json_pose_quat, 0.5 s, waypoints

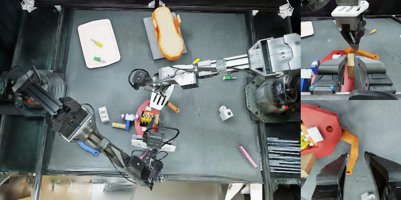R -21 -36 56, 0 -4 -100, 92 -38 2, 27. L -111 -5 86, 96 -13 -26, -14 -99 1, 14. Camera -284 22 937, 28 0 -96, 2 -100 1
{"right": {"position": [-0.021, -0.036, 0.056], "rotation": [0.017, 0.831, 0.556, -0.010], "gripper": 0.027}, "left": {"position": [-0.111, -0.005, 0.086], "rotation": [0.044, 0.793, -0.052, 0.606], "gripper": 0.014}}

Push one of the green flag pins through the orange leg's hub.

{"right": {"position": [0.057, -0.215, 0.076], "rotation": [0.094, 0.708, 0.696, -0.072], "gripper": 0.034}, "left": {"rotation": [0.044, 0.793, -0.051, 0.606], "gripper": 0.000}}
